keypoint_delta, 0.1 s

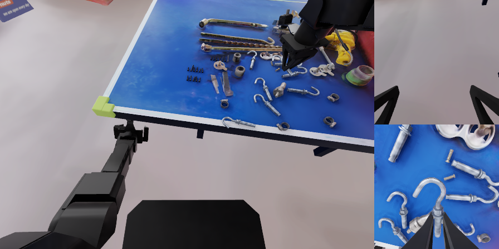R 303 350 405, 0 100 2, 96 -1 29, 12. L -257 696 386, -11 55 83, 98 18 1, 99. Base. Camera 407, 0 87 50, 100 0 0

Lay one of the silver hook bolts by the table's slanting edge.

R503499478512499504489499495 L500500500496499500505501500 B500500500
